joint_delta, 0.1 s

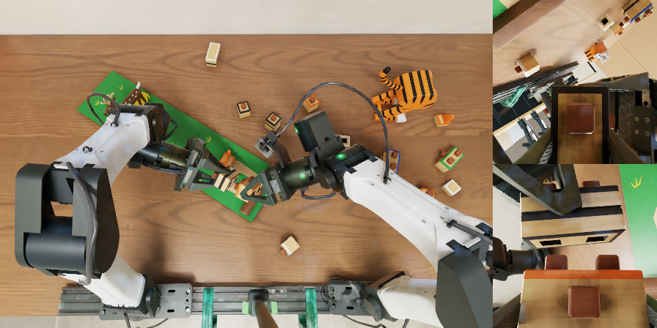R joints 29 91 51 -25 -55 6, 225 17 148, -15 83 -53, 49 -41 -77, 64. L joints -5 107 66 -71 64 -25, 254 80 149, -23 -88 -41, 67 -45 59, 31. Camera 65 33 784, 33 -1 -95, -1 -100 0

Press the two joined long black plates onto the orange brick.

R499505498492489492459 L500500500498500500469
